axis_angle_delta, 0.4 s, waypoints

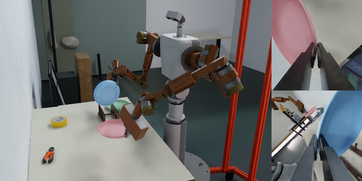R 342 -170 281, 29 89 -35, 71 -44 -55, 3. L 479 461 231, 15 -47 -87, -26 83 -49, 3. Camera 854 1612 906, -32 -88 -34, -94 35 0

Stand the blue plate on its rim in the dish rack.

right position: 0.1 -2.4 0.0; rotation: 0.55 0.76 -0.36 9.0; gripper: 0.0
left position: 0.2 -0.2 0.1; rotation: 0.42 0.88 -0.23 0.3; gripper: 0.0
